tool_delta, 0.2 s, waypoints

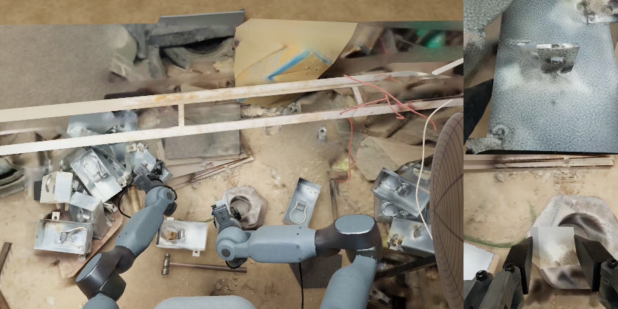R 2 1382 369, -6 83 56, 94 -15 31, 39. L -315 1492 570, -31 68 66, 69 -31 65, 101. Camera 1546, 2 92 39, 100 -2 0

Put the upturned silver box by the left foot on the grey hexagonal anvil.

R496463492508499491478 L499498503499500497501
